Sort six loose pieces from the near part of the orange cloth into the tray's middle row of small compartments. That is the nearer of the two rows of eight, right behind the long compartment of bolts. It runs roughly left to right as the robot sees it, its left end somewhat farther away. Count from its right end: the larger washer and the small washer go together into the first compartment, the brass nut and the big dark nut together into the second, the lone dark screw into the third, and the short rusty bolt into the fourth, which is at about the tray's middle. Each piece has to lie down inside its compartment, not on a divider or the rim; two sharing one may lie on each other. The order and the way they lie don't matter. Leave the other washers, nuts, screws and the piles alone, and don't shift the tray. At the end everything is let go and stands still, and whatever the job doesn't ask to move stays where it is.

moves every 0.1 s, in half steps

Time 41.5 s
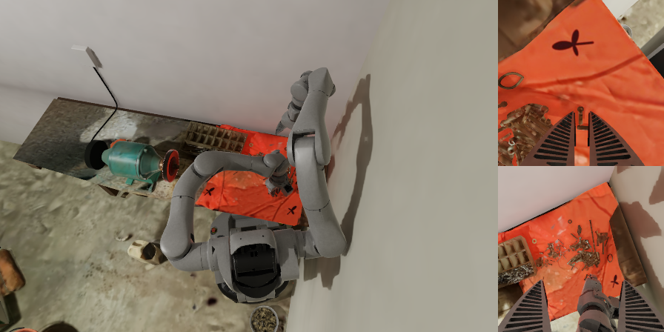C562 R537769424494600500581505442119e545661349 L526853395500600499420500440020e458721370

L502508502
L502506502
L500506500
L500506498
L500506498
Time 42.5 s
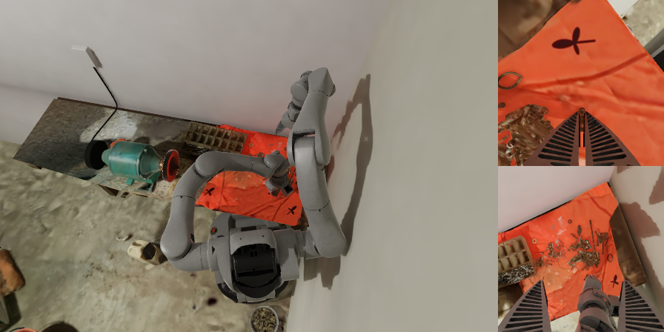C562 R537769424494600500581505442119e545661349 L526854396500600499420500440005e459721370

hold
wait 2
L500488500
L500474500
L500448500
L498432502
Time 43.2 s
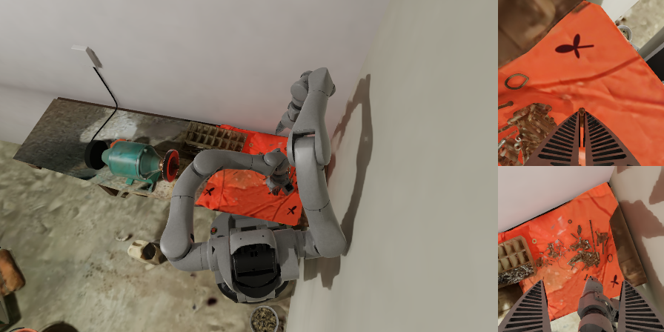C562 R537769424494600500581505442119e545661349 L526848395500600499420500440005e458718370

L498456504
L496486503e500480496
L496498500e502488496
L500496502
hold
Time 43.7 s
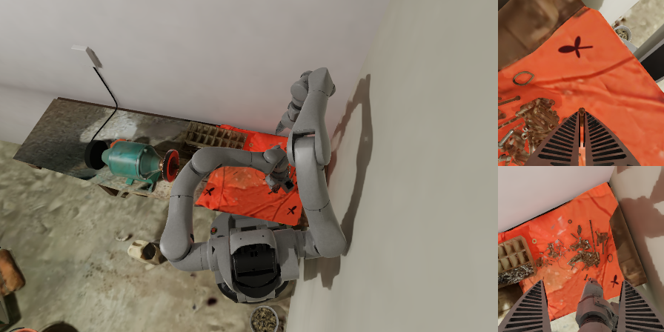C562 R537769424494600500581505442119e545661349 L526844396500600500420500440005e457713370

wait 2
L487484510502502500500
L475468523504506500500
L445454552506512501500
L421446575510520501500
L400458595512526501500
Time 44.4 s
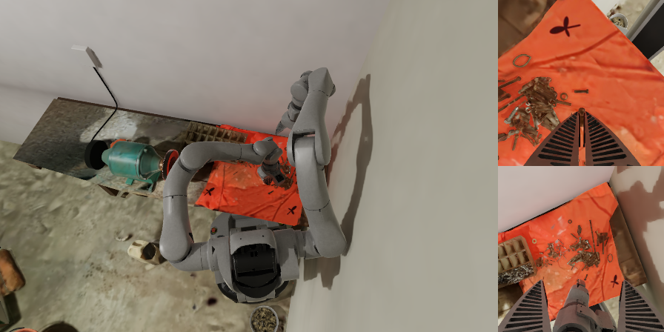C562 R537769424494600500581505442119e545661349 L514835407500600504413502450005e448707370

L391472602514530504500e438464495
L387484605516532504500e442472493
L392482610518534502500
L391486606516536502500
L389488604516538502500
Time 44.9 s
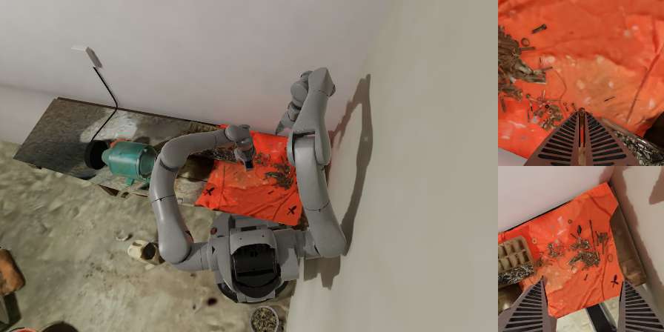C562 R537769424494600500581505442119e545661349 L486832433501598519402504481005e434702369

L387488601516538502500
L387488601516536502500e446516496
L387490601516532502500e454524499
L384498593514530502500
L391504590512528503500
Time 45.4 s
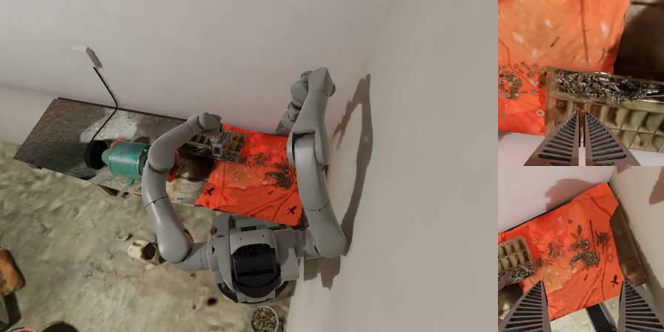C562 R537769424494600500581505442119e545661349 L459830459507594533401503515006e424706368

L393512590510524503500
L426538566506516503500
L455558543504510500500
L485564522502506500508
L497560512
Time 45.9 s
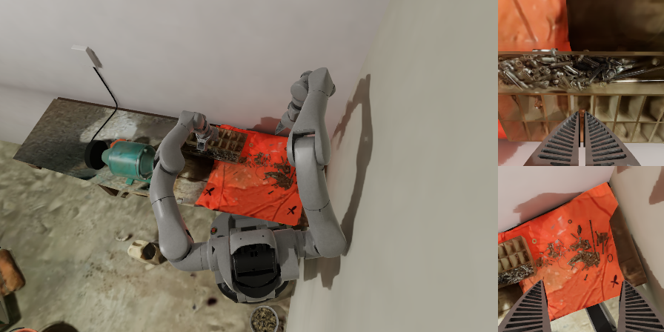C562 R537769424494600500581505442119e545661349 L445840472510593536404500526006e430717372

L503548506
L499538506
L500522504500500500514
L500510502500500500505
hold
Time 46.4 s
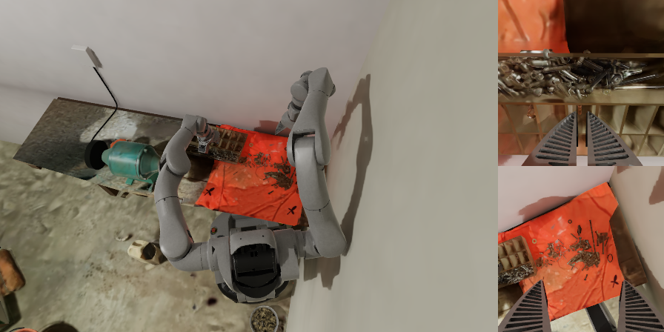C562 R537769424494600500581505442119e545661349 L445846473510593536404500526012e434723373

hold
hold
hold
L498480498
L498458496
L498434496500498500500
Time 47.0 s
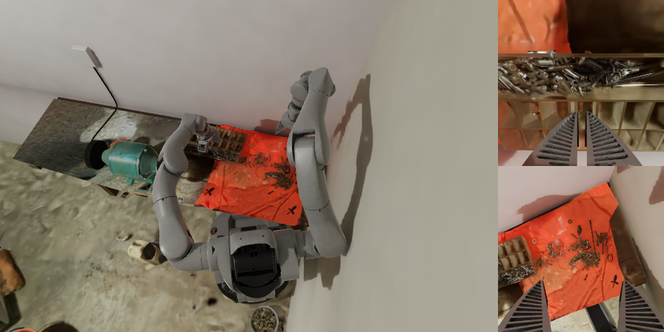C562 R537769424494600500581505442119e545661349 L445842472510593535404500527011e431719372

L497420494500494500500
L523436475498480496509
L533462464498474496509
L544472449497466496506
L533478462497474496500
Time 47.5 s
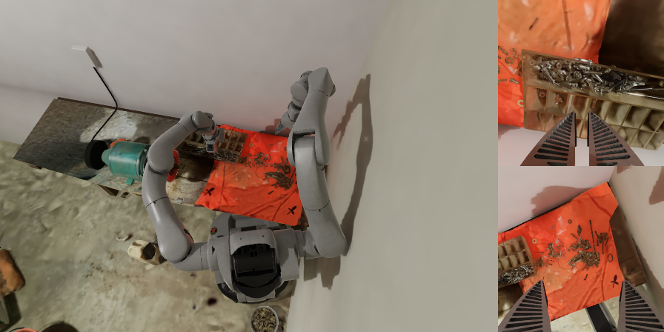C562 R537769424494600500581505442119e545661349 L453831463506594535400504506019e422709369

L551490448495460493500e461498487
L573500426493434489500e463508492
L586512407490424487500
L579514411489422489500
L576510418489422489500
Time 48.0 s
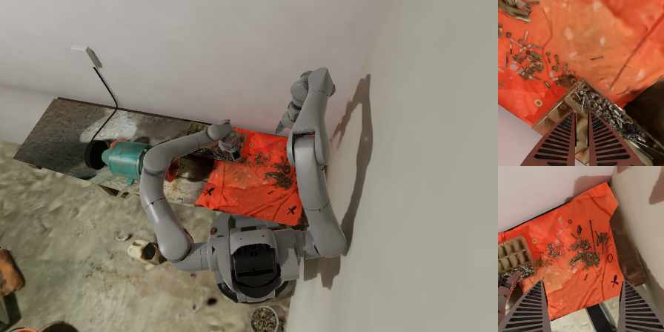C562 R537769424494600500581505442119e545661349 L471830447497596529414512451019e419710368

L578512419490422487500
L578512421489422489500
L576512420489424489500e579510515
L578512421489426489500e581510512
L575504430493428489500
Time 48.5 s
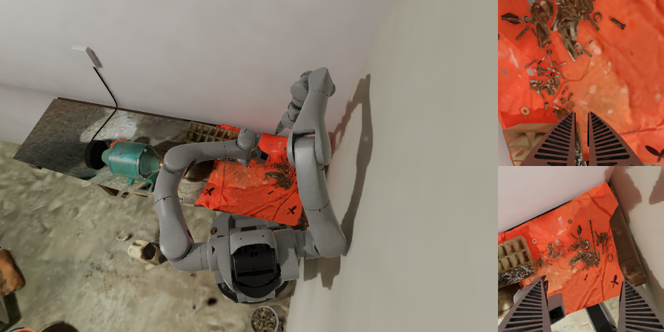C562 R537769424494600500581505442119e545661349 L491832428493598516467513406019e435714372

L577508427491426489500
L578516417489424489500
L585524409489426489500e620450476
L595518409491416489500e627446469
L604530404491408489500e620476470
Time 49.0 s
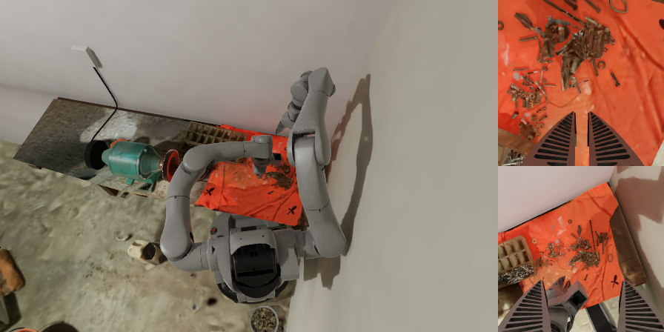C562 R537769424494600500581505442119e545661349 L506837414497600506512506401019e450716371

L614546391489402491500e614502473
L605554396491408493500e604514474
L596556405491416495500e591520477
L577538427494430497500e573518480
L556522452496444500500e554512484
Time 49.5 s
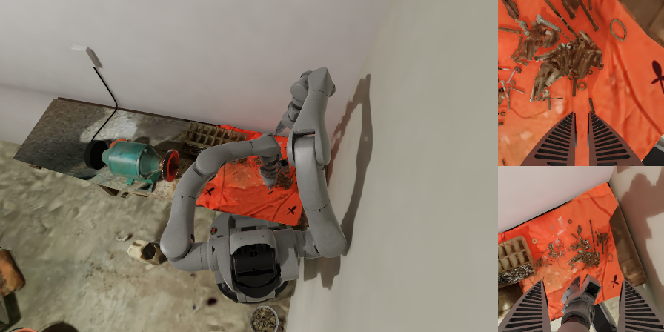C562 R537769424494600500581505442119e545661349 L517846401501600500543500410019e461717369

L536510472498460502500e538508488
L517502492500478502500e521504492
L508498503502494500500
hold
hold
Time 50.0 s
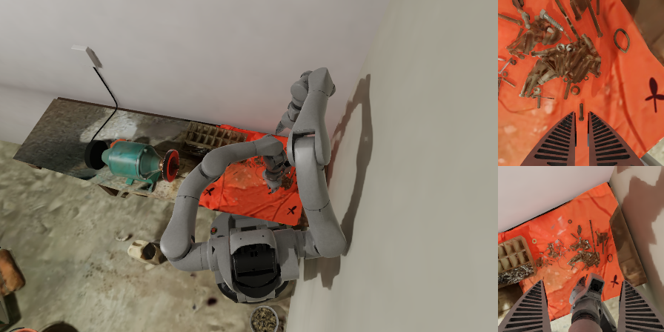C562 R537769424494600500581505442119e545661349 L521847399500600500555500416019e465718368

hold
hold
L502506500
L500512502
L500516502
L500516502
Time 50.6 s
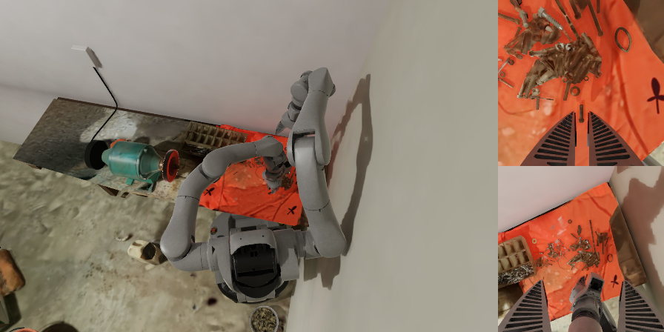C562 R537769424494600500581505442119e545661349 L521849399500600500555500416019e466719368

L500516500e511498495
L500516500e513498495
L506510503
L504514500
L502514502
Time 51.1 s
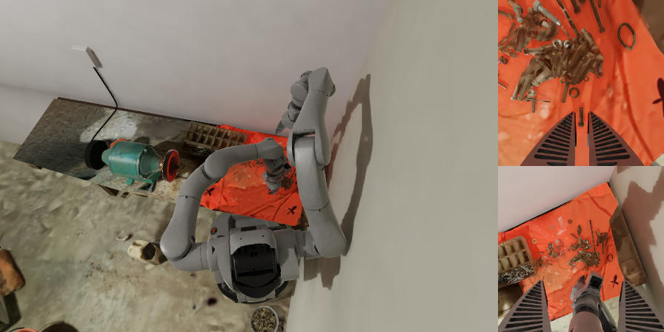C562 R537769424494600500581505442119e545661349 L521853399500600500555500416019e467720367

L502510502
L500506502
L500506502
L500506502
L500506502
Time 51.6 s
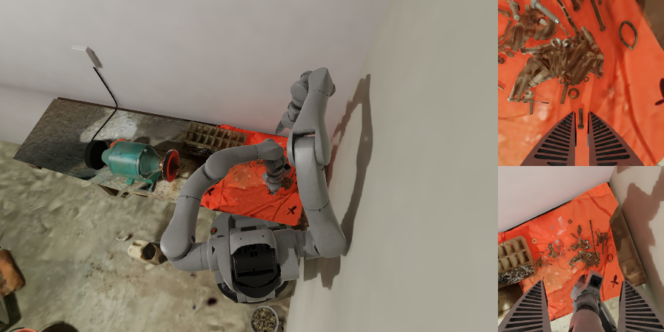C562 R537769424494600500581505442119e545661349 L521854399500600500555500416019e468721367

L500502502500502500487
L500502502500502500487e504494497
hold
hold
hold
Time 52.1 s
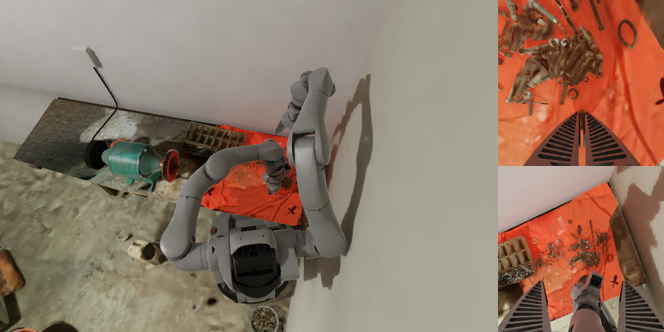C562 R537769424494600500581505442119e545661349 L521854399500600500554500416005e468720367

hold
L500486502500500500508
L500472502
L500448502
L498432500
L496454502
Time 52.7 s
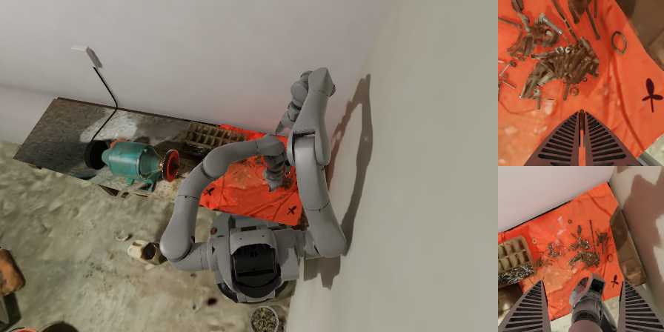C562 R537769424494600500581505442119e545661349 L521845399500600500554500416005e467715366

L496484502
L498498498
L498498496
L498500496
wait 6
L488484513502496498500
L477468525502494498500
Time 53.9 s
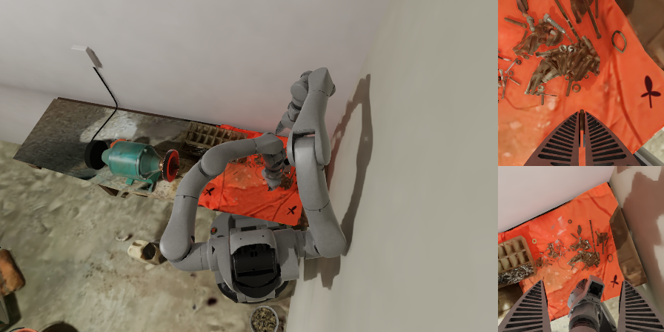C562 R537769424494600500581505442119e545661349 L519842400500600500555500417005e464712367

L450452561507486495500
L428446580509482493500
L409458604513474491500
L400472613515468490500
L392484616517464490500
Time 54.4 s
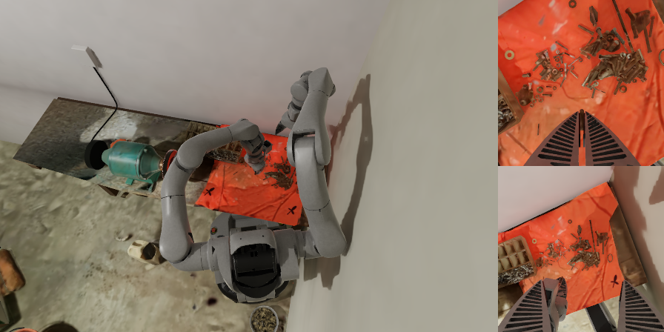C562 R537769424494600500581505442119e545661349 L500833421506599510571503429005e445706369

L391488618518464488500
L393490616518464488500
L394492612516462488500
L392494610516464488500
L390492616516464488500
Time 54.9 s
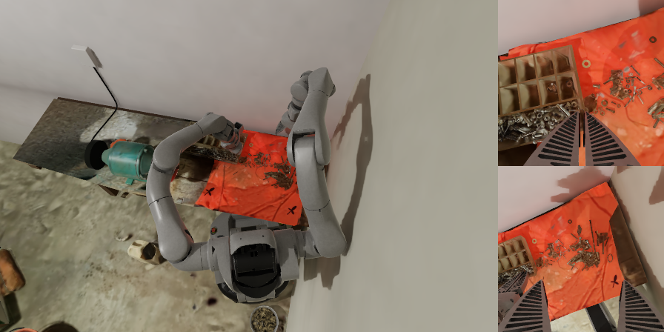C562 R537769424494600500581505442119e545661349 L474830449511596526589502455005e427707369

L394502610513468490500e460540501
L397510607513472493500e477548505
L421546569507478495500
L450564546504486497500
L481564528502494498500
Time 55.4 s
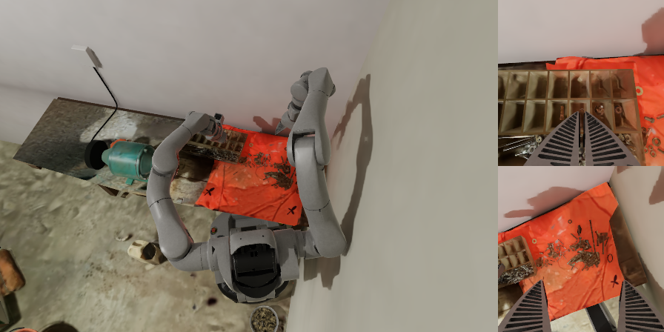C562 R537769424494600500581505442119e545661349 L455837469510593536596500472005e423717371

L496560514
L503548506
L502540504
L498522504500498500514
L498510504500498500505
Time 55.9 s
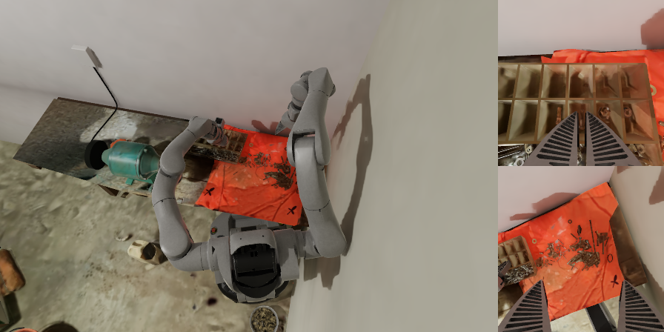C562 R537769424494600500581505442119e545661349 L455846470510593536596500473012e428723372

L498502504
Le492506499
hold
L494508497
L496504500
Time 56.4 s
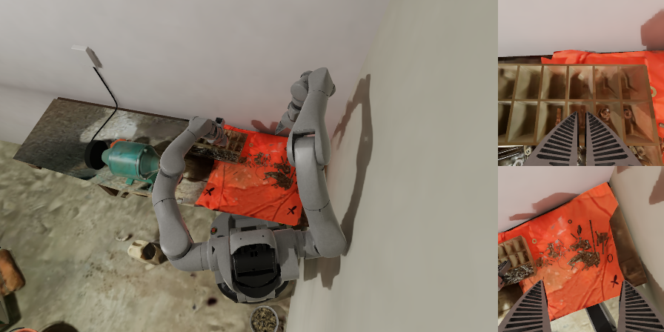C562 R537769424494600500581505442119e545661349 L456846470510593536596500473010e427724372

hold
hold
hold
hold
L498482500
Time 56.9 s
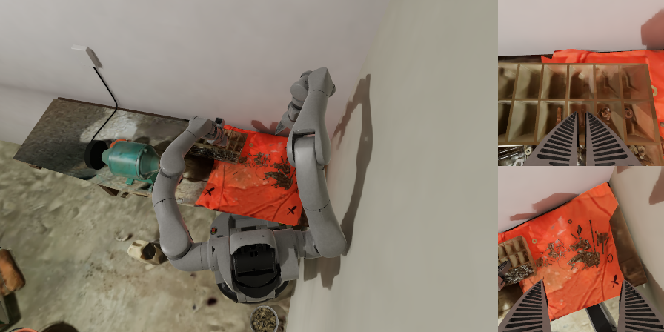C562 R537769424494600500581505442119e545661349 L455846470510593536596500473010e427724372

L498464498
L500440496
L499426494
L497416494502502500540
L497412494502502500540
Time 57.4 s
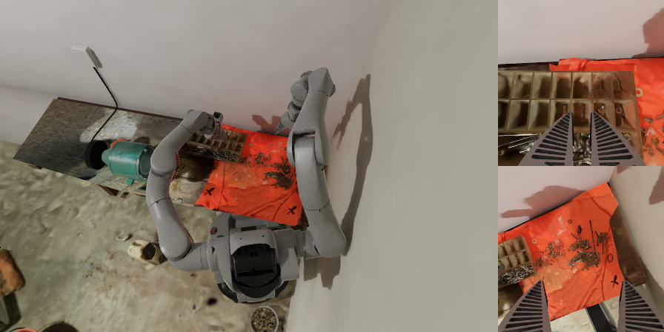C562 R537769424494600500581505442119e545661349 L454831468510593536596500473037e421716370

L498426496500500500522
L498444498e483480490
L500470498e485494494
L495498495
L498504498
